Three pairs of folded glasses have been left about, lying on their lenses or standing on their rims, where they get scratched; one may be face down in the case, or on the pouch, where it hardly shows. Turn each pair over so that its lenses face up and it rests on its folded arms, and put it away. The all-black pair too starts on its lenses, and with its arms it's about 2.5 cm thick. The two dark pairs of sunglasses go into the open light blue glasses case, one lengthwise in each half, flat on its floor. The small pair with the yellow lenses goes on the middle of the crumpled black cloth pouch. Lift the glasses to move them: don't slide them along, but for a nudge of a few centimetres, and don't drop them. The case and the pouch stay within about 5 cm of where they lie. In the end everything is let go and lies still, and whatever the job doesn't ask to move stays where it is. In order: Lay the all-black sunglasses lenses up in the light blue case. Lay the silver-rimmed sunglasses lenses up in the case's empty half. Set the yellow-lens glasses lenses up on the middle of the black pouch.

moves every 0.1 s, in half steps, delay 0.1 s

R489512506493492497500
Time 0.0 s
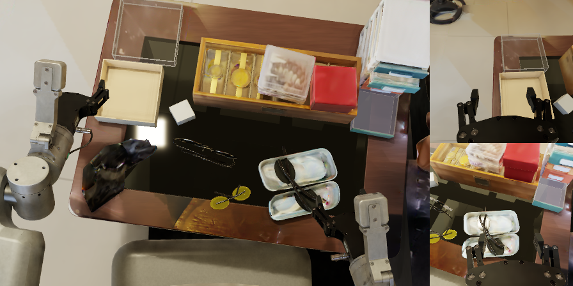C579 R556754276487561578599499516070e576681154 L440752328510558581599500488069e424711196

R480524514487486495500
R469534529482478491490
R460542535475472489490
R458546541475466487487
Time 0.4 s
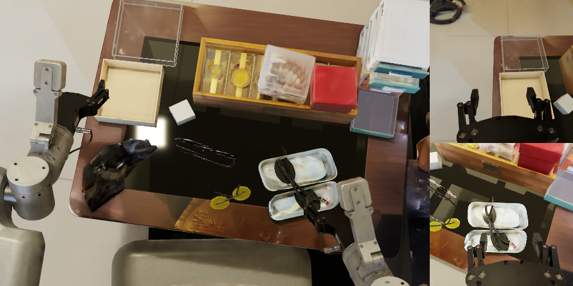C579 R551761278482572567596498528064e580687161 L440752328510558581599500488069e424711196

R456550546473464487492
R466552542475468487494
R472548543477470488500
R482544530480474490500
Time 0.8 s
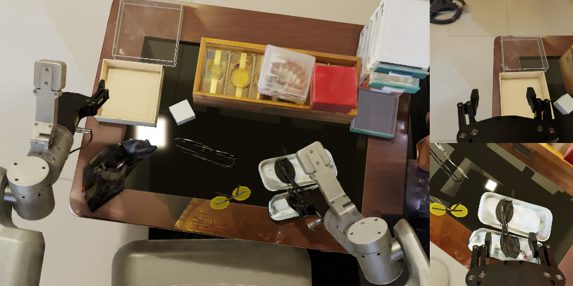C579 R541775284474588541585500553053e589700184 L440752328510558581599500488069e424711196

R494534528488480490500
R499518515495490495500
R502504508
hold
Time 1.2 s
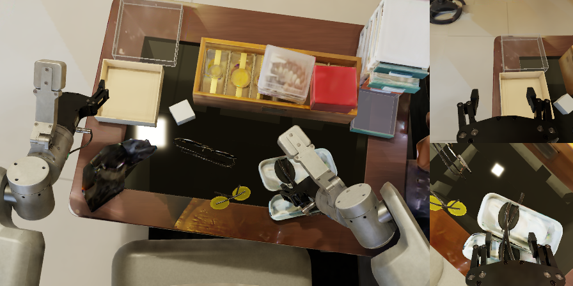C579 R541779287475591534580500560053e591703196 L440752328510558581599500488069e424711196

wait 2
R497514507
R494530509
R490536512
R488536513
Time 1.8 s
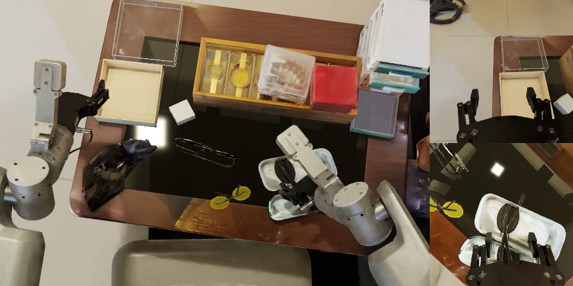C579 R540783288475591534580500561053e590704197 L440752328510558581599500488069e424711196

R488530513
R490524510
R493514507500500500494
R495508505500500500494
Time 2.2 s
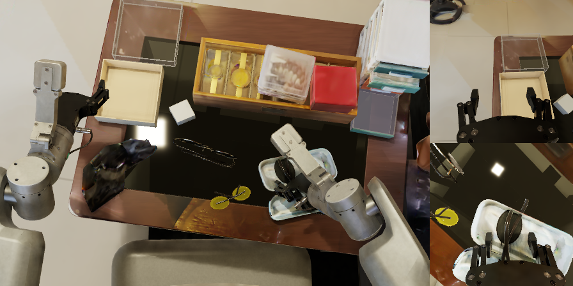C579 R539789290475591534580500561052e588706200 L440752328510558581599500488069e424711196

R497502505500500500488
R496500503500500500488
R496500501500500500488
R498500498500500500488
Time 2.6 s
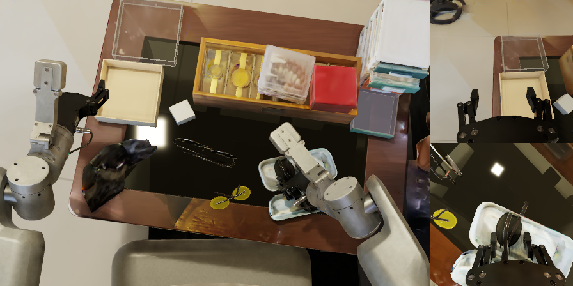C579 R538790291475591534579499561038e587706201 L440752328510558581599500488069e424711196

R498500500500500500488
R498500500500500500489
R498500500500502500494
R500500500500502500494
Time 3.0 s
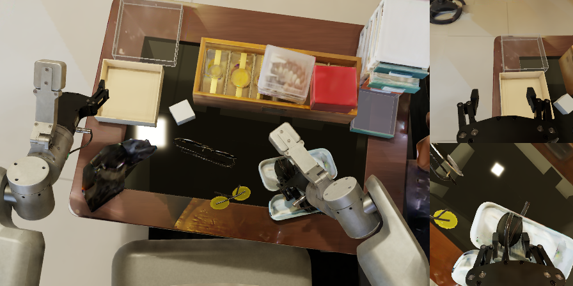C579 R538790291475591534579499561034e587706201 L440752328510558581599500488069e424711196

R500482500500500502494
R500466500500500500504
R504458501
R502456502
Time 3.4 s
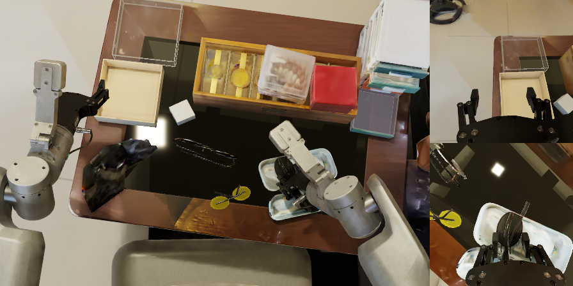C579 R538785291475591534580500560034e588706200 L440752328510558581599500488069e424711196

R502474500
R502492500
hold
hold
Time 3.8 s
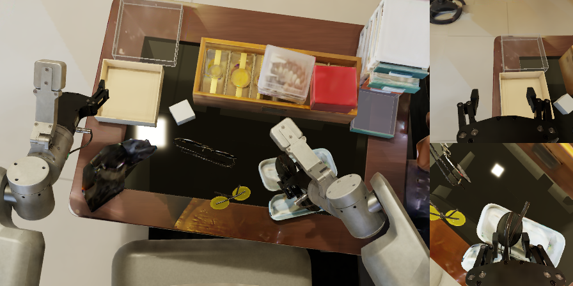C579 R538781291475591534580500560034e589705199 L440752328510558581599500488069e423711196

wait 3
R500482500499502513500 L511494485504508489500
R498464500499506525500 L523488471506516478500
R495444505499510537500 L528488449508522472500
R484432503499512545500 L536484439511528463500
R477430507500512547500 L538486429510530459495
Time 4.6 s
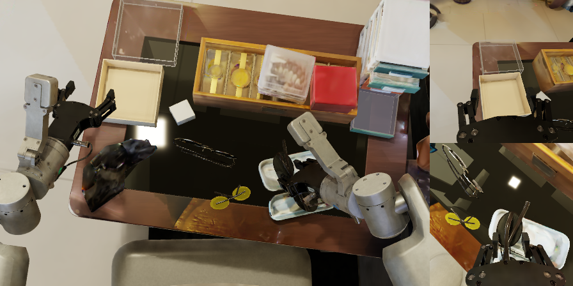C579 R536772291457583534581519556034e591704196 L447748322532549581595482473069e419708190

R462432504498512551500 L536486427512530459495
R450434506499514553500 L540488426512532459494
R446438507497516554500 L538488429510532457500
R444440507497514554500 L539486431499528457500
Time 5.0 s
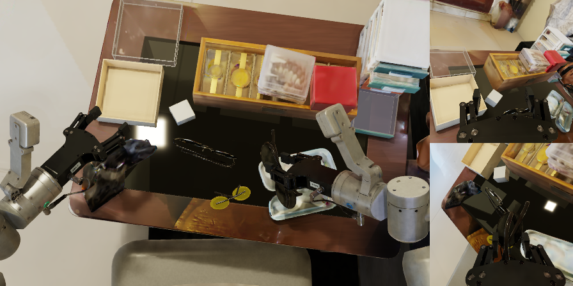C579 R527757292431562538572549549034e587704190 L457742307564524573574458448064e415704183

R445440509499514553500 L541486432491524457500
R445442509497514554500 L545484431480522455500
R442442508497514556500 L545484431471522457500
R442440508497514556500 L550480435469522457495
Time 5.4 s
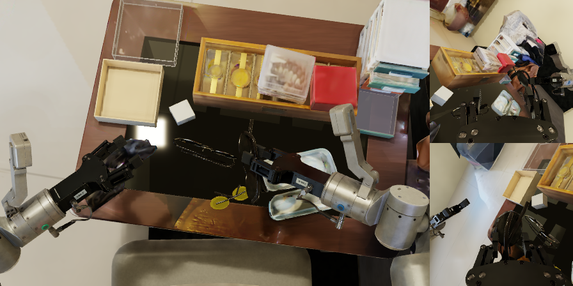C579 R515743294416531545551576542034e577707187 L467738293581505558545432442063e414703181

R442442508497514554500 L554480436469522457495
R445442509496514552500 L561480451471520457500
R444444505496514552500 L564480464471520459500
R454456505498510541500e473500495 L556482493479516466500
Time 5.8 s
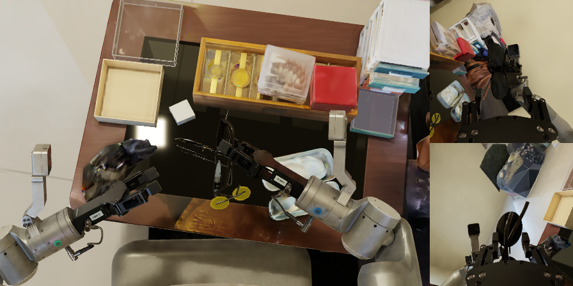C579 R503730295415499553521591537034e565708185 L479733281589489545511411456058e415703181

R464468503498508531500e494500499 L546486513484512473500
R480488500499502515500 L525492513493506485500e500512529
R491498498 L507496507e490502512
hold
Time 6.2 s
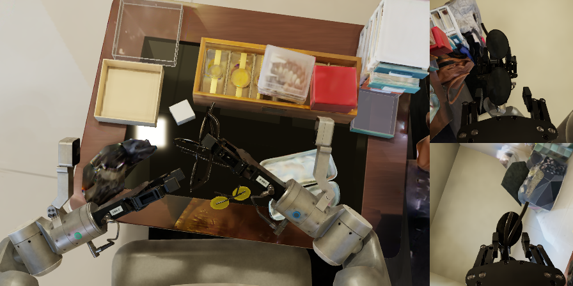C579 R498725296419484557506594535034e561709185 L486730281589479541494407465058e417706186

hold
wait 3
L512500510498500500500
L526498517496500501500
L534492517
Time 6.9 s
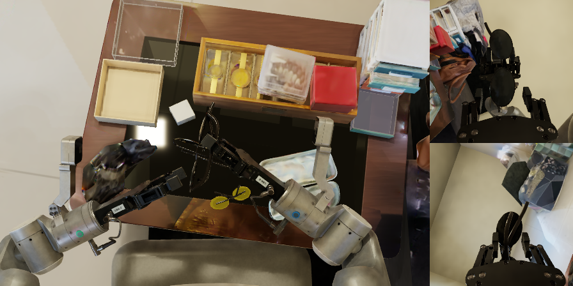C579 R498725296419484557506594535034e561709185 L488731283589480541495406466058e417707187

L536488517500502500500
L531490514
L525490511
L516494507500500500494
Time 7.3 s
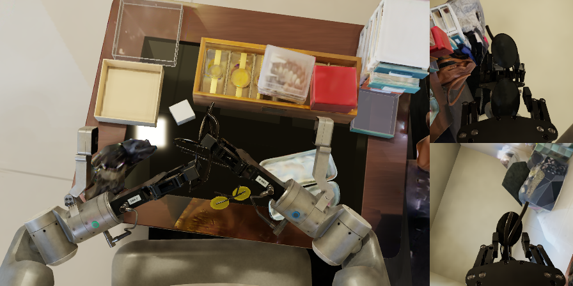C579 R498725296419483557506594535034e561709185 L494730286589481540495406467058e421709189

L511494504500500500494
L506496501500500500488
L502496500500500500488
L502498500500500500488
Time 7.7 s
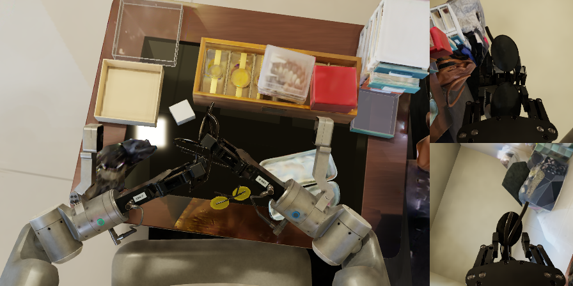C579 R498725296419483557506594535034e561709185 L495729287589481541495406467047e422709189

L500498500500500500488
L500500500500500500488
L500502500500500500488
L500500500500500500494
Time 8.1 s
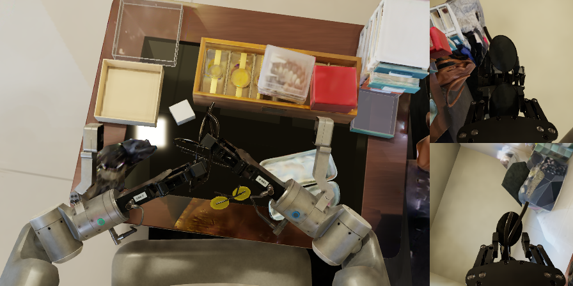C579 R498725296420484557506594535034e561709185 L496729287589481540495406467038e422709189

R500498500500500500519 L500500500500500500494
R502498500500500500520 L500500500500500500494
R521504485500500500514 L480506490500502502504
R541512471e551486479 L457512480501504504500
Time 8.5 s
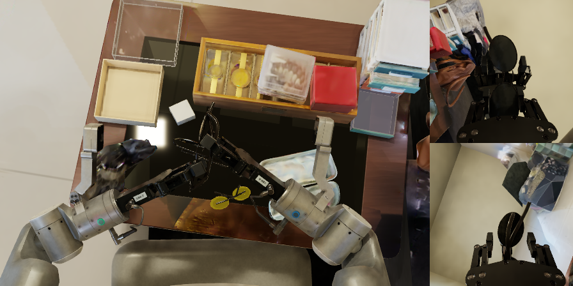C579 R499724295420482557504593536053e564708183 L494729286590481540495406467038e420709190

R564522456503494483500e583476475 L487532486505512524500
R576526443507486466500 L528544498509522541500
R591526448511482457509 L558528513512526547500
R599528453514478450509 L570522520514528548500
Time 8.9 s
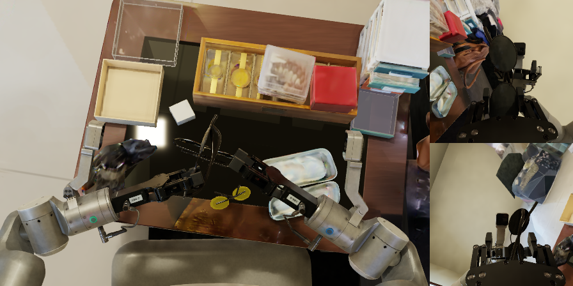C579 R511727287414492551516590540054e577703180 L496737284596500530511407464038e416708194

R605526466516476448513 L573520519516530546500
R607526474514476448509 L572524522514528546500
R609526484514478448506 L573526519514528546500
R610524487516478448500 L575526517516530546500
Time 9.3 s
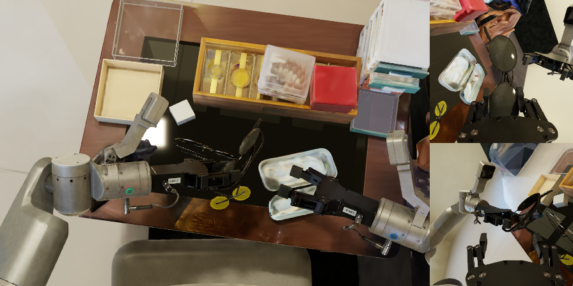C579 R532733280409520537538575554068e597693181 L510746287593535511535419452038e418711208

R606522490516478450500 L572530514523528540500
R600522489515478452500 L570534514530528535500
R582518491510482461500 L567544509537530529500e517488580
R564512493508488470500 L565546509542532524500e515484574
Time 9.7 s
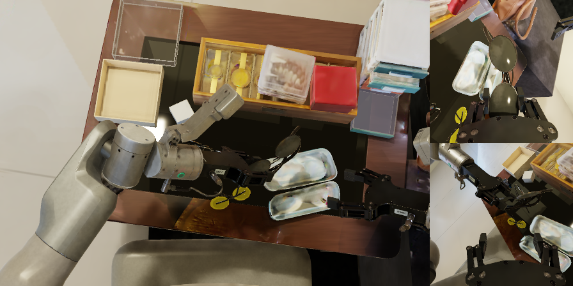C579 R553737278416547527551553568069e611681185 L524755289580560502545442432038e424711225

R534506497505494485500 L550560506542532526500
R510502498e516478507 L548562506542532526500
R504502499e514480507 L531568504542530524500
R505506497 L519568502539528522500
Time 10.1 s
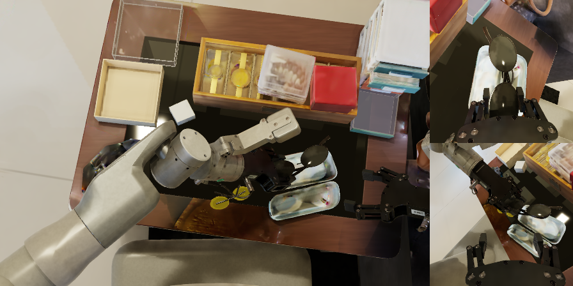C579 R559738277419554525553546571069e615676186 L534768291568573506534476409038e428709237

R504504499 L506560499531522520500
L504544497523518514500
L500524500512510508500
L500508500
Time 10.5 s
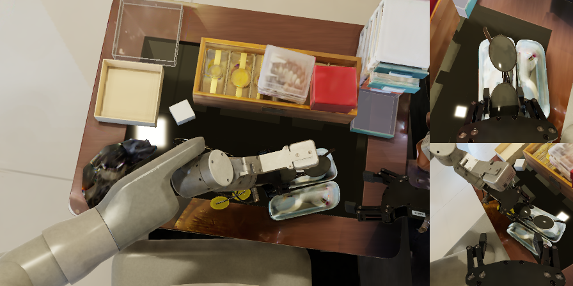C579 R559738277420554525553546571069e616675186 L536779291560579513521499402038e431707241

hold
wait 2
L499512504
L497522507
L497528505
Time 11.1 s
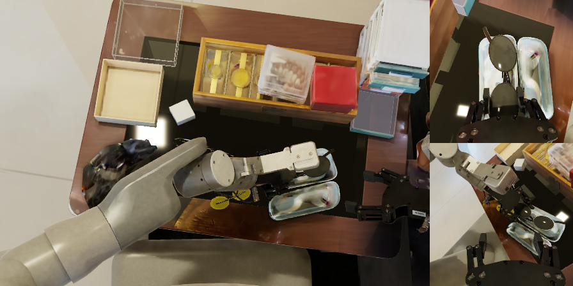C579 R559738277420554525553546571069e616675186 L536781291560579513521500402038e432707241

L498530502500498500500
L500526500
L501522496
L501514496498500498514
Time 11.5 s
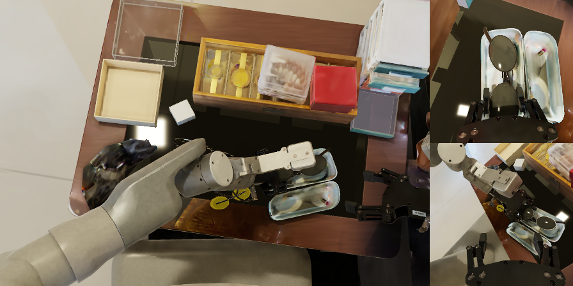C579 R559738277420554525553546571069e616675186 L535786293560579514522500402038e434708241

L501510496498500498510
L501506496498500500506
L501502496
L501500496
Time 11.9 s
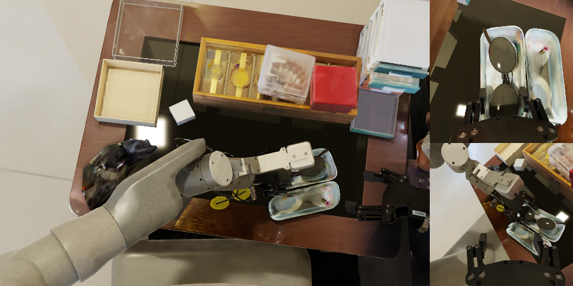C579 R559738277420554525553546571069e616675186 L535788293560579513522500402048e435708241

L501500496
L501500496
hold
hold
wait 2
